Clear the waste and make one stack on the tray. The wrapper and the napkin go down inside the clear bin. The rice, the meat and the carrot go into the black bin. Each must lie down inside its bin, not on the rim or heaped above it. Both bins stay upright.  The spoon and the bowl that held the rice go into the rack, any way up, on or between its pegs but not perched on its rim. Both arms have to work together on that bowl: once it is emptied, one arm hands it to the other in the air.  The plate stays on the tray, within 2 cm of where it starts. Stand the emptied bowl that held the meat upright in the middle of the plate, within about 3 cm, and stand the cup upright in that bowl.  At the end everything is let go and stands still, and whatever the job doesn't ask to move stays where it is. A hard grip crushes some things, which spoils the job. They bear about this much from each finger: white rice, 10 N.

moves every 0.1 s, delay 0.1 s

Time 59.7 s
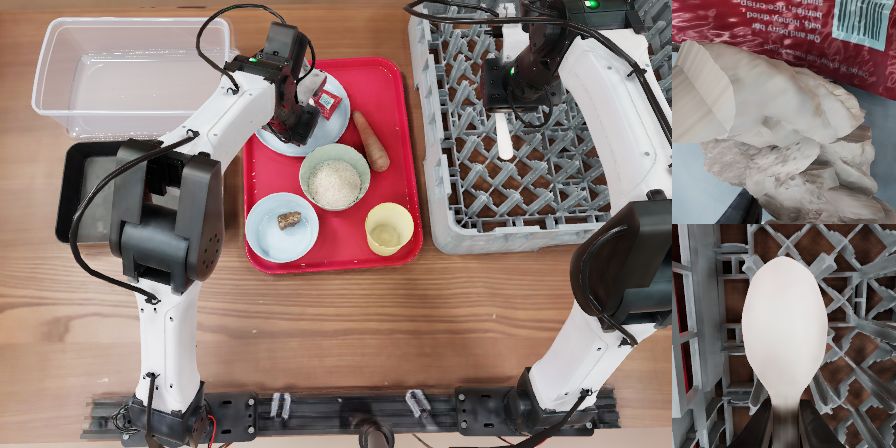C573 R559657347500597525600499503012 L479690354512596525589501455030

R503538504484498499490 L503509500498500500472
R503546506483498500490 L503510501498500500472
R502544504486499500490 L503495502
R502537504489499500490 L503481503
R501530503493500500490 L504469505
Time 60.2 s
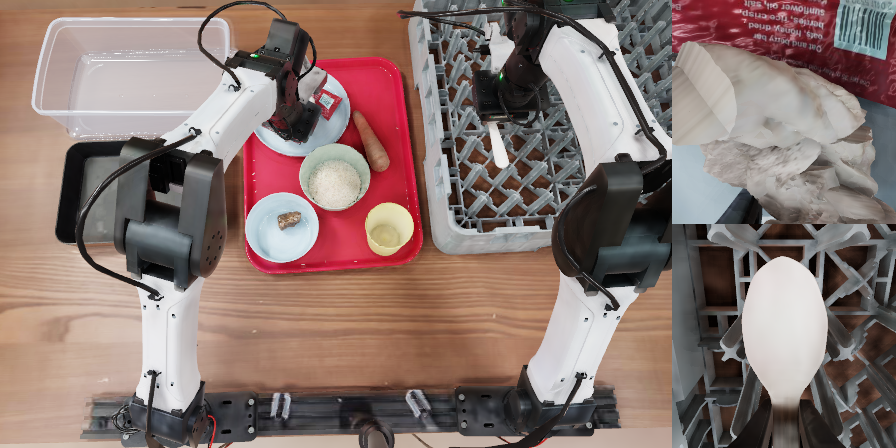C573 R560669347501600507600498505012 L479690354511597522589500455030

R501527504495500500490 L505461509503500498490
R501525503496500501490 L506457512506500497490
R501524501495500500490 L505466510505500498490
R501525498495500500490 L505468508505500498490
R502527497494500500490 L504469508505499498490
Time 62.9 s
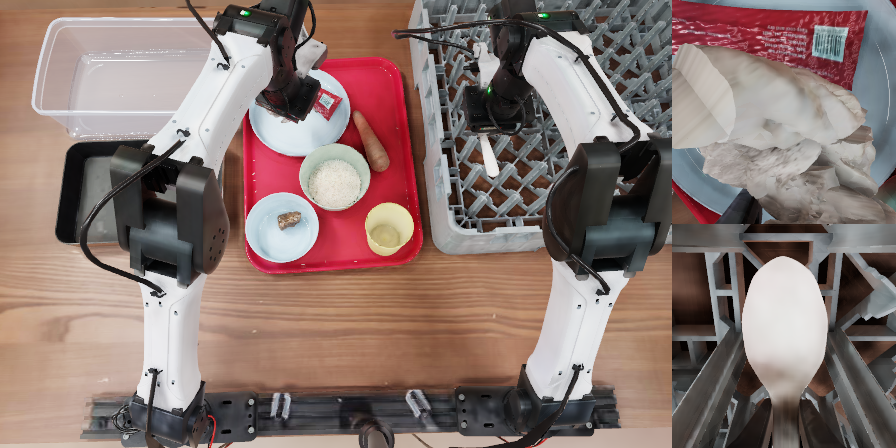C573 R560680348501600503600498505012 L479675355511598519589499454030

R500503499 L502487505504499499490
R500503499 L501489503503499499490
R500503499 L500490503503499499490
R500503499 L501490503503499499490
R500503499 L501490503503499499490
R500503499 L501490503503499499490
R500503499 L501490503503499499490
R500503499 L501490503503499499490
R500502499 L500490502
R500502499 L500491502
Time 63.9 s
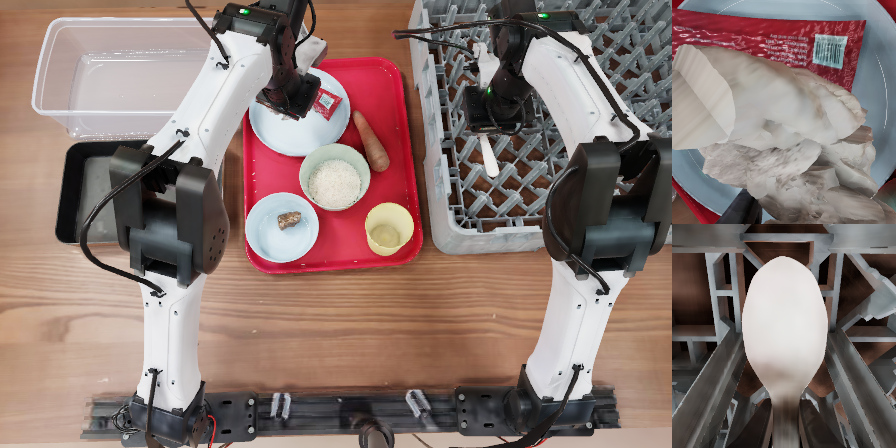C573 R560680348501600503600498505012 L480674356511597520589499455030

R501502499 L500491501
R500502499 L500491501
R501502499499500500514 L500477501
R501502499499500500509 L500462501503499499490
R500502499499501500507 L500452502507497499490
R500503499499501500507 L501452502509496498490
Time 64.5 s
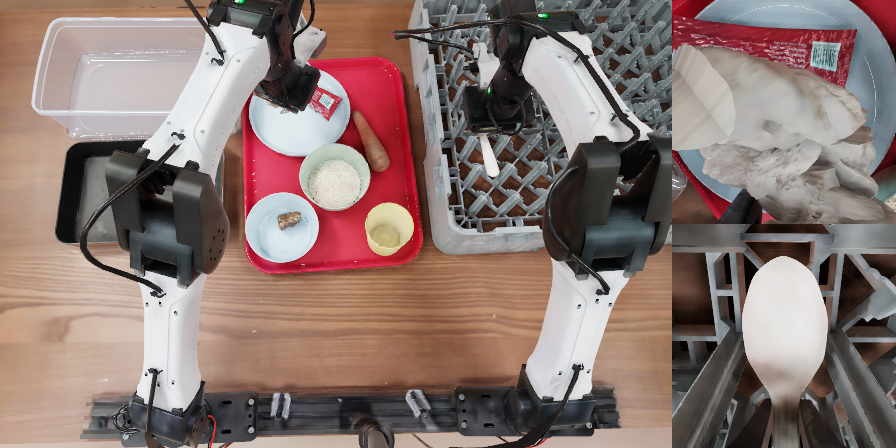C573 R560681348501600503600499505012 L480667357512597522590499456030

R500489501500500501507 L500452499510495498490
R500475502501499501507 L500448499511495498490
R500461506504498501507 L500445499513494498490
R500449509509496501507 L499446499513494498490
R499444509513495501500 L495448499513493498490
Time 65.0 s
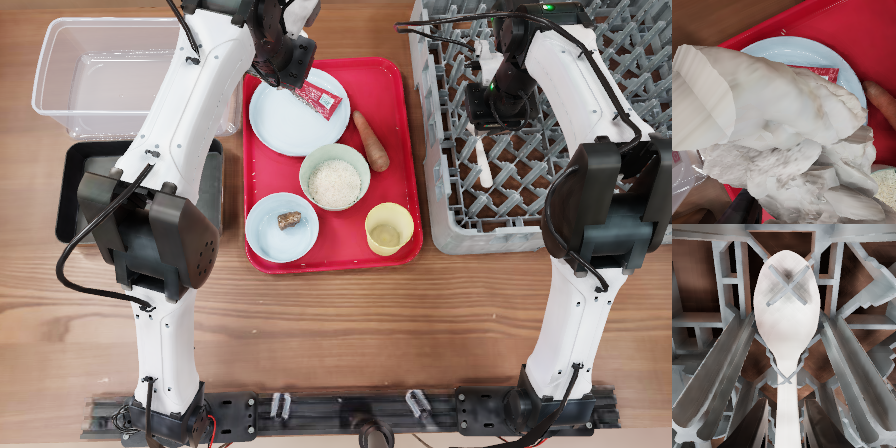C573 R560677347500600500600500506018 L480650358515593535592500461030

R498439504515494502500 L490450502514492498490
R497432496517493502500 L479457504512491499490
R496429490517493502500 L469465505509491500490
R496435482515493502500 L460480507506491502490
R495444479514494502500 L451489510504490503490
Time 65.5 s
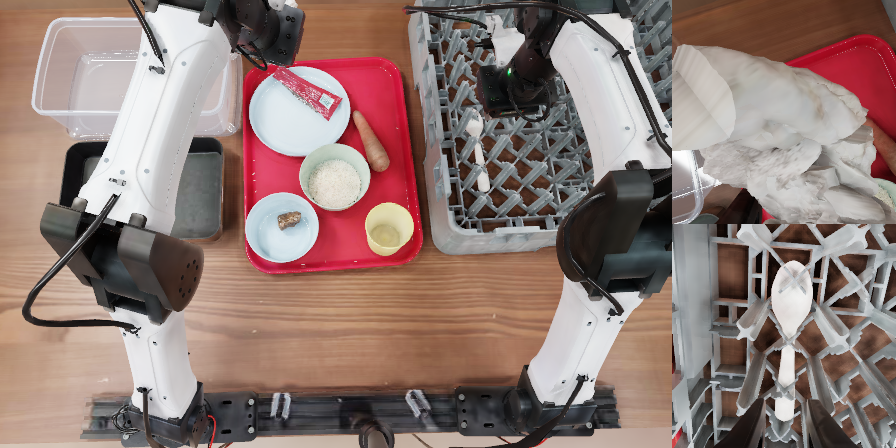C573 R560661345498599512599500513019 L476635359515586549595501469030

R494449477513494502500 L450497509502491503490
R493449477513493502500 L452503507500493503490
R493447478514493503500 L454507506499495503490
R492448477514493503500 L456511506498496504490
R491449475513493502500 L457514507498497503490
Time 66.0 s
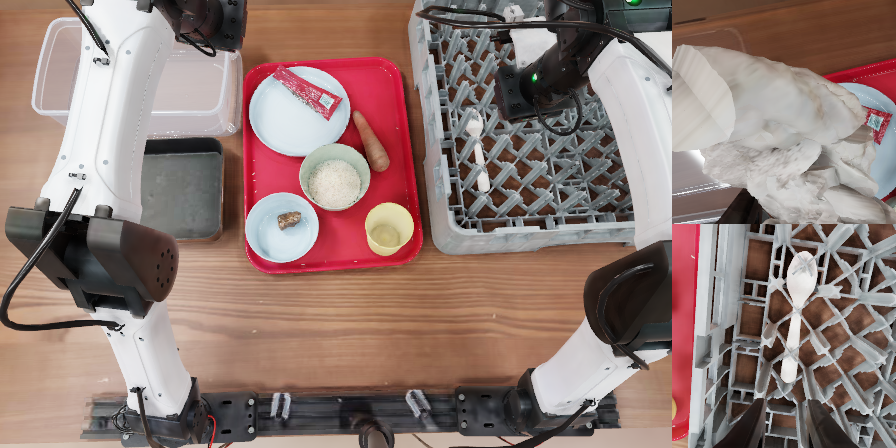C573 R559645337495597523598501519019 L457634363507585552598502482030

R491450474513493502500 L458518508497497503490
R492451472512493502500 L459522508497498502490
R492452471512492502500 L460526510496498501490
R493464479509494502500 L461529510496498501490
R493476486506496501500 L462532510496498500490
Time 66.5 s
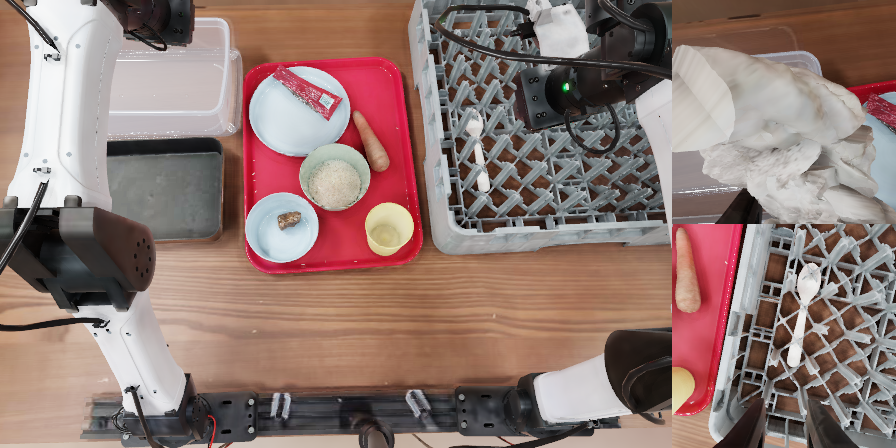C573 R558630329491593535597500526019 L439636366502585553599504491030

R494486491504497501500 L465534511497498500490
R495488493504498501500 L468539511497498500490
R495487494504498501500 L475550509496498499490
R495487494504498501500 L481561508495497499490
R496487494504498501500 L489566506495497499490
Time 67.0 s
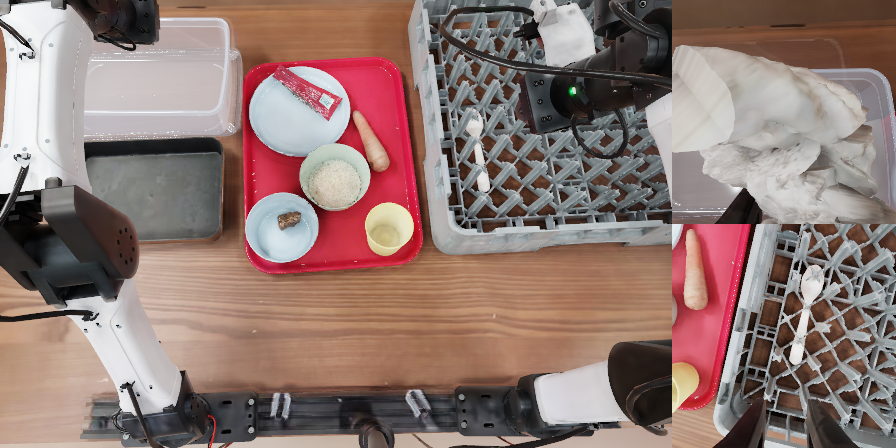C573 R557628328490593536596500527019 L425643372498582557600504498030

R496487494504498501500 L494567504495497499490
R496487494504498500500 L496567503495496498490
R496487494504499500500 L496566502496494498490
R496487494504499500500 L496565501495495499490
R496487494504499500500 L496563498493496499490
